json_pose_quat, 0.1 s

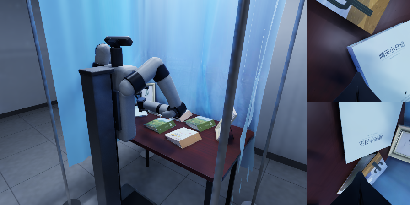R 343 162 84, 58 46 -68, 39 57 72, 0. L 448 299 97, 7 -31 -95, -85 -52 11, 0. Camera -636 -760 626, 72 60 -34, 64 -77 0
{"right": {"position": [0.343, 0.162, 0.084], "rotation": [0.212, 0.312, 0.861, 0.341], "gripper": 0.000}, "left": {"position": [0.448, 0.299, 0.097], "rotation": [0.121, 0.866, -0.475, 0.105], "gripper": 0.000}}

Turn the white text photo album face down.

{"right": {"position": [0.339, 0.167, 0.082], "rotation": [0.208, 0.318, 0.860, 0.340]}, "left": {"position": [0.446, 0.308, 0.099], "rotation": [0.116, 0.868, -0.472, 0.099]}}
